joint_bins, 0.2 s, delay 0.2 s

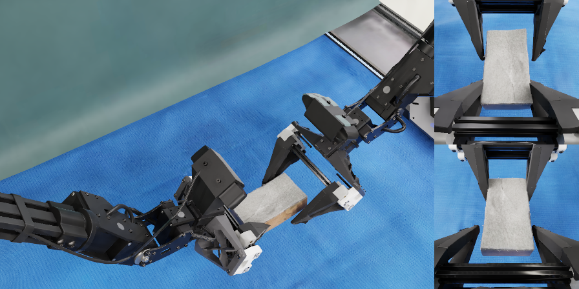R joints 0 9 48 -1 -25 -1, -1 -23 97, -1 86 -52, 100 2 1, 69. L joints 1 5 50 -1 -32 0, 1 30 98, 1 -87 -50, -100 -1 0, 46. Camera -292 278 741, 53 -33 -78, -53 -85 0

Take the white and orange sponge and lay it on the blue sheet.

128 128 128 128 127 128 255 128 128 128 128 128 128 126
